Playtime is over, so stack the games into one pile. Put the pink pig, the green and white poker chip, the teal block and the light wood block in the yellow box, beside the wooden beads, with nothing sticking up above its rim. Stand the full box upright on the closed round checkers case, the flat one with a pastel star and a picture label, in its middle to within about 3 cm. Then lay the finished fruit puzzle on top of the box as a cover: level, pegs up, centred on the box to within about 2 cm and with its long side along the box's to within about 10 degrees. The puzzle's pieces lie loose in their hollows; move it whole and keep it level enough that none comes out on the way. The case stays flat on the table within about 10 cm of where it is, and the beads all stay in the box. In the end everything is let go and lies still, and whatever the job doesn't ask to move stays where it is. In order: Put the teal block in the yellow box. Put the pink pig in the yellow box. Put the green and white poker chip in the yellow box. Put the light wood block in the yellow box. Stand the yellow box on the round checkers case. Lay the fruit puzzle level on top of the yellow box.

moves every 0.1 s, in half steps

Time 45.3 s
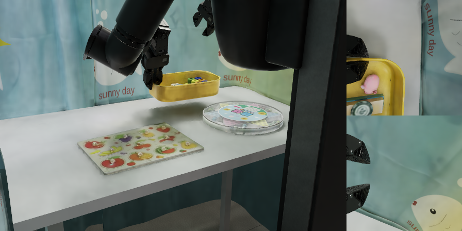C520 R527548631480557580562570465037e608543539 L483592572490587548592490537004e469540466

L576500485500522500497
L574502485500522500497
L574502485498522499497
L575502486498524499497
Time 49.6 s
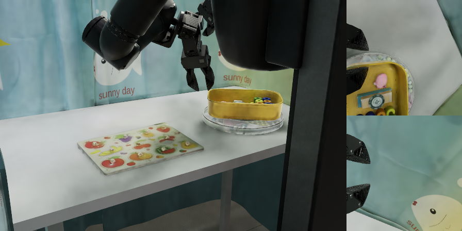C520 R527548631480557580562570465037e608543539 L524590558524586545596486474032e465536469

L430510460504520498517
L434510462504520498513
L435510461504518498517
L436512459504520498512
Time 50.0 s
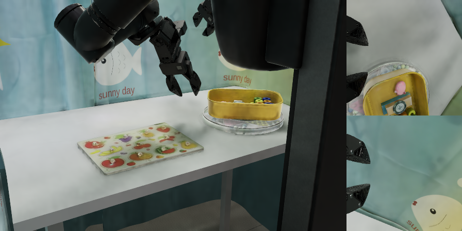C520 R527548631480557580562570465037e608543539 L512592550534584543590484460050e453529457

L437514457504520498514
L437514457502520497510
L440516457502520497513
L437518457504520498509
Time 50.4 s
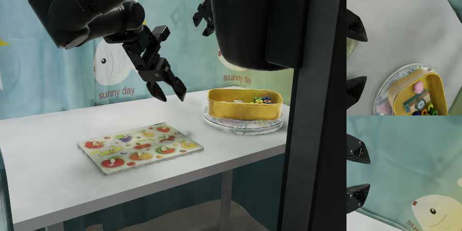C520 R527548631480557580562570465037e608543539 L500595542543581539582482446065e443519446

L439520454502520497511
L438522456501520498507
L437524457501520498510
L439522458502518497507
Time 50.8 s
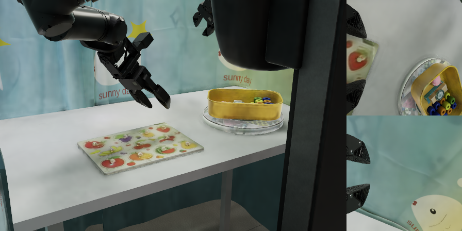C520 R527548631480557580562570465037e608543539 L489598533552579533571481433076e439512438

L437524457500518496509
L437524457500518496506
L460516474500510500500e502500482
L466514478500508500506e504504486
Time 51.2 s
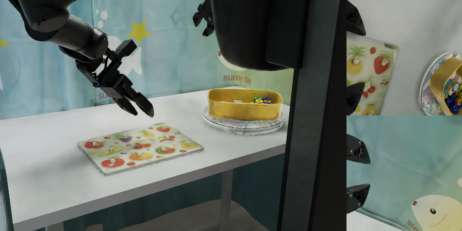C520 R527548631480557580562570465037e608543539 L480602526557578527563480425083e439509434

L471510479503512495505
L462514478501508498500
L473512483500504500500
L481508488501506498500
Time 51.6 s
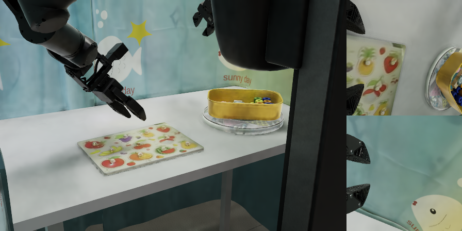C520 R527548631480557580562570465037e608543539 L474604523560576525557480420087e439510433

L483508486501506498500
L483508489500504500500
L488506490500504500500
L488504492
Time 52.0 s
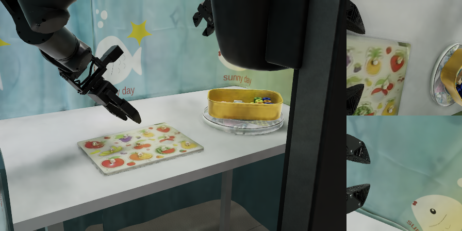C520 R527548631480557580562570465037e608543539 L472605521561576523555480418087e439510433

L490504494501504498500
L491504492
L492504495
L492502495500502500500
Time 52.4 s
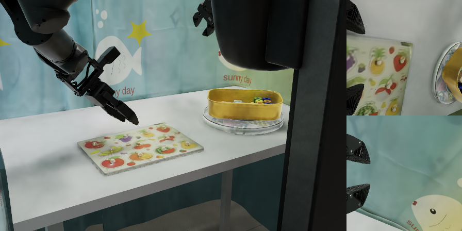C520 R527548631480557580562570465037e608543539 L470606519562575522553480417087e439510433

L493502496
hold
hold
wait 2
L500518500
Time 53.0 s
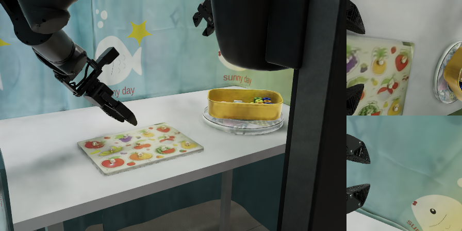C520 R527548631480557580562570465037e608543539 L469606519562575522552481417087e439510433

L500538500
L501544498
L501540498
L505524492
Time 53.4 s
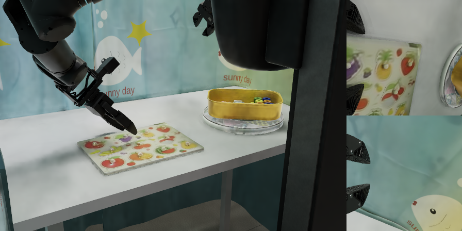C520 R527548631480557580562570465037e608543539 L469614519562575522552481417087e441514435

L511512483
L517504470
L521502459
L531502444
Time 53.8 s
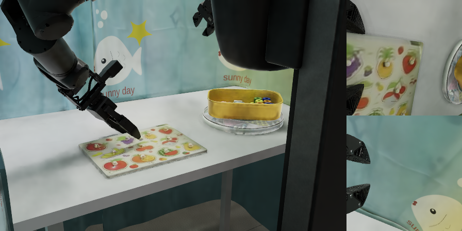C520 R527548631480557580562570465037e608543539 L472615513562575522553481417087e440512431

L536502440
L538502434
L538500434
L525500457
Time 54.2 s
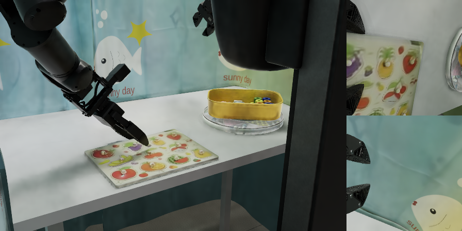C520 R527548631480557580562570465037e608543539 L479615502562575522553481417087e440507424

L524500463e505492477
L522500462e505490474
L521502459
L513500475
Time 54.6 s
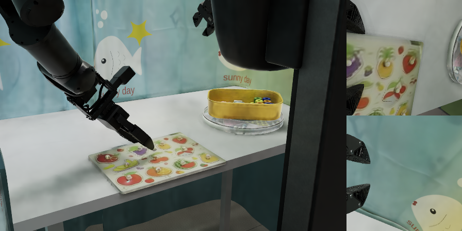C520 R527548631480557580562570465037e608543539 L483615496562575522553481417087e440505420

L512500477
L512500477
L512502477
L509500482
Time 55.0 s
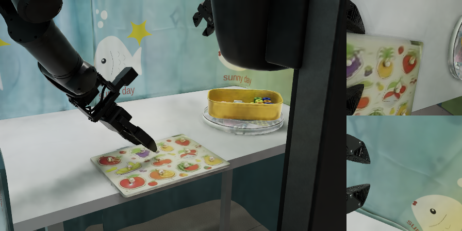C520 R527548631480557580562570465037e608543539 L485615493562575522553481417087e440503418

L508500484
L507500485
L508502488
L508502488
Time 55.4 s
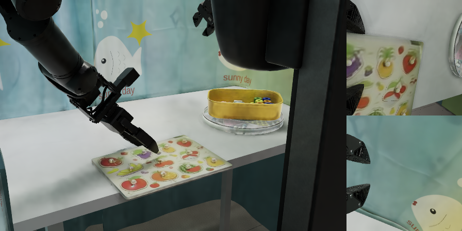C520 R527548631480557580562570465037e608543539 L486615491562575522553481417087e440502417

L506500487
L505500489
L504500493
L503500495
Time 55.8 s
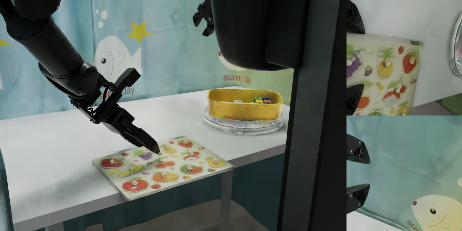C520 R527548631480557580562570465037e608543539 L487614489562575522552481417087e440502417

L500502496
hold
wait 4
L494476510
L487452520
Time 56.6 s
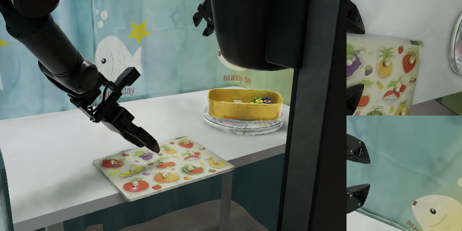C520 R527548631480557580562570465037e608543539 L486612489563575521552479417087e440500416

L494436525502494489500
L506432516504486479500
L514458500505480474487
L521484490504478472487
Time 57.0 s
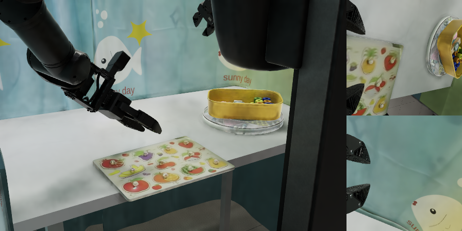C520 R527548631480557580562570465037e608543539 L489601492571563530557473423082e439496414

L525500480502476468481
L526502481502476468487
L526502478501476469484
L527498480503476469489
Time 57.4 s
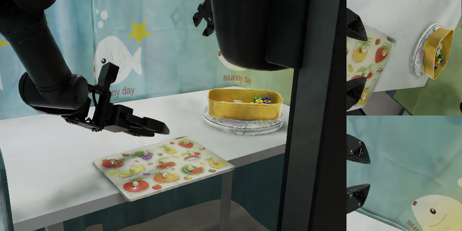C520 R527548631480557580562570465037e608543539 L494600489577545545562461432063e441499412

L526498474502476471487
L527500470501474472491
L524498466503472473490
L526498462503470473493
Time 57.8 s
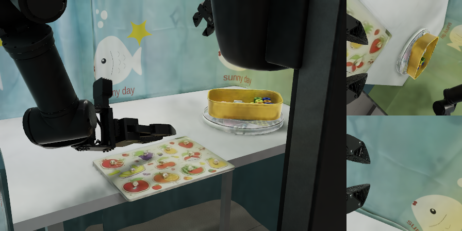C520 R527548631480557580562570465037e608543539 L498598483574528562566450444051e445505409

L524498458502470475492
L524496458502468475495
L522496455502466478495
L524496451501468479500
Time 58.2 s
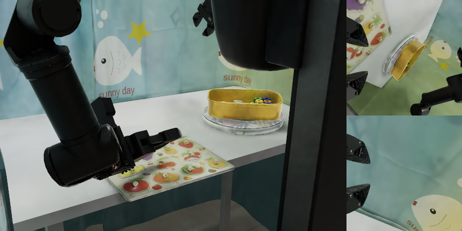C520 R527548631480557580562570465037e608543539 L502596475560514579568440459044e452512404

L521496449500466481500e552528455
L518494450500464481500e559526452
L513494449500464481500
L514494452502464482500
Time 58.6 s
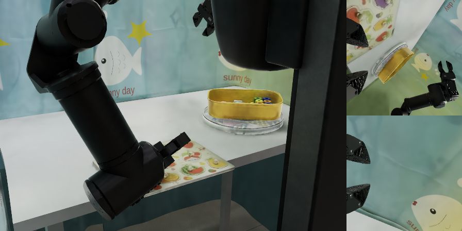C520 R527548631480557580562570465037e608543539 L504595465540507592568431475043e463517396

L514494452501466479500
L515496450501468477500
L510500452499470476500
L509502453498470473500
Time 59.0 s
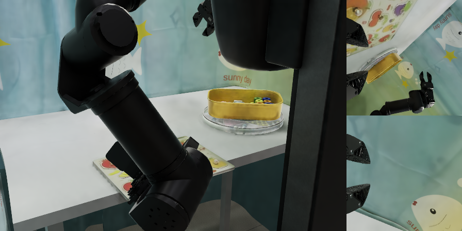C520 R527548631480557580562570465037e608543539 L507594454519501598558420490043e474520389

L503506459499476468500
L500508462498482466500
L494514468498486466500e523494486
L495518471498490463500e519498489
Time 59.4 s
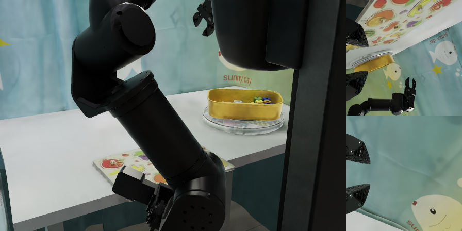C520 R527548631480557580562570465037e608543539 L508596446507499600535407497043e481520386

L489530476499486464500
L489538481500484467500
L494544494501484472500
L492544502501484479500
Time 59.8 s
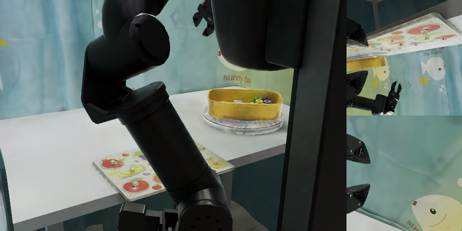C520 R527548631480557580562570465037e608543539 L506604442496499600512401500043e486523387

L494536506501486487500
L495528504501490491500e537516502
L495522504500490493500e533512500
L490520501499490494500
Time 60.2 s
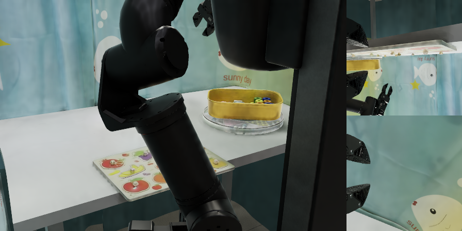C520 R527548631480557580562570465037e608543539 L506609442489500599505400500043e492527388

L495516504500494496500
L494514506502494497500
L496512507502494497500
L497512505499496497500
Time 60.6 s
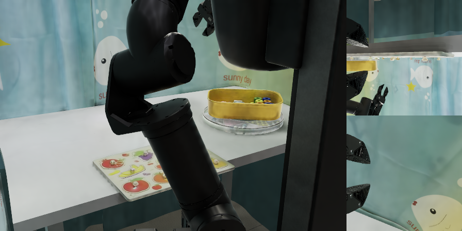C520 R527548631480557580562570465037e608543539 L506612442486500599502400500043e495529389

L495510504499496497500e520504499
L495510504499494497500e524504499
L492508502500494500500
L496504502
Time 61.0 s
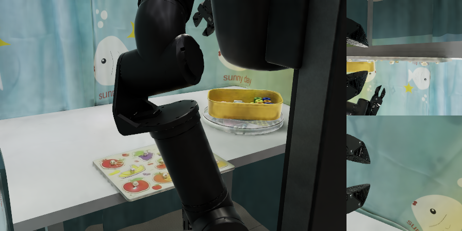C520 R527548631480557580562570465037e608543539 L506613442484501599500400501043e498530389

L496502502
L495500504
L497500505
L498500503
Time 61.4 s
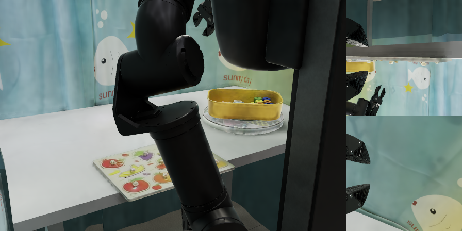C520 R527548631480557580562570465037e608543539 L506613443484500599500400500043e498530389

hold
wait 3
L496500521
L493500541
L491496551
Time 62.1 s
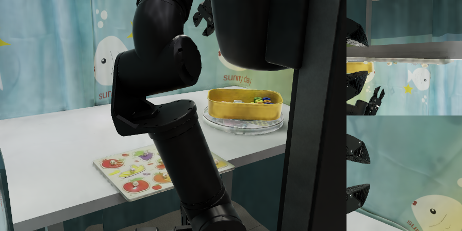C520 R527548631480557580562570465037e608543539 L505614448484501599500400501043e497530389

L491496547
L493496529
L496498510500498500460e508498495
L499500502500498500460e510496495
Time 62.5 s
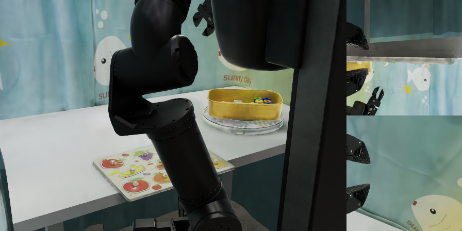C520 R527548631480557580562570465037e608543539 L504613453483500599500400500024e496530389

L499500497500498500467
L501500498500500500486
L501498498500500500494
L501498498500500500494
L501500498500500500494
L501482498
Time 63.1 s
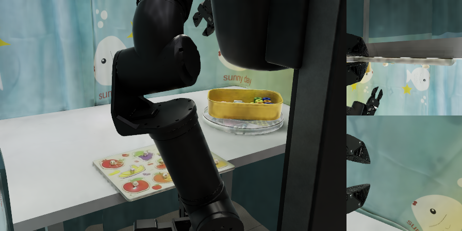C520 R527548631480557580562570465037e608543539 L504613453482501598500400501007e496529389

L501464498
L500454500
L500454500
L500470500
